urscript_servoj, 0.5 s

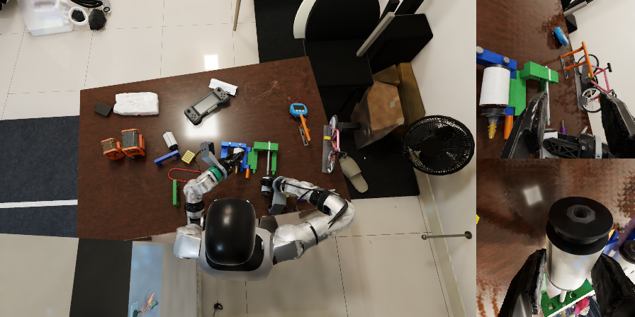R joints -59 -75 78 -21 -47 -15 24, 240 -114 38, 31 42 -85, 9 88 47, 40. L joints -29 4 9 -28 -103 59 55, 310 2 176, 70 -65 -28, -21 -57 79, 52. Camera 1 -12 1078, 31 2 -95, 1 -100 -1
servoj([-1.0341, -1.3130, 1.3665, -0.3599, -0.8126, -0.2648, 0.4202]) # right
rq_move(126) # right
servoj([-0.5069, 0.0745, 0.1519, -0.4892, -1.7912, 1.0263, 0.9677]) # left
rq_move(85) # left

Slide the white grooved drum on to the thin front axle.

servoj([-1.0439, -1.3099, 1.3641, -0.3514, -0.8070, -0.2684, 0.4164]) # right
rq_move(161) # right
